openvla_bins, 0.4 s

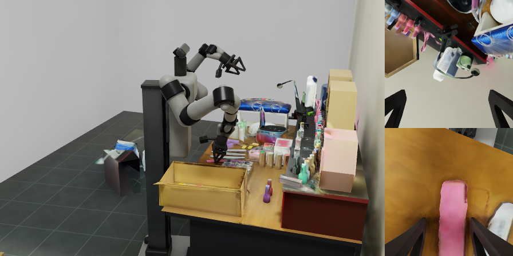R 120 159 2115, -24 92 32, -3 -34 94, 48. L 260 -307 2243, 79 59 14, -24 8 97, 89. Base. Camera 890, 0 -94 -34

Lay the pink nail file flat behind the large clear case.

129 129 130 129 128 129 60 128 128 128 128 128 128 253 128 128 128
